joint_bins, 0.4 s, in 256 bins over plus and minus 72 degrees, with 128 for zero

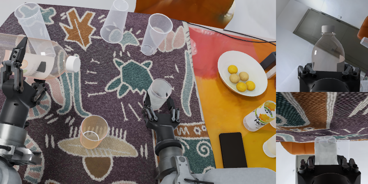R joints -24 61 -75 74 -122 -41 -69, 563 -139 66, 98 -8 -19, 8 100 0, 62. L joints 71 -71 -24 -92 50 -15 -15, 562 206 264, 95 -26 17, 2 -48 -88, 82. Camera 153 202 845, 45 -30 -84, -14 -95 27

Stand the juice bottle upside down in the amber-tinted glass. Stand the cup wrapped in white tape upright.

121 127 139 127 122 133 132 229 128 128 128 128 128 128 128 225
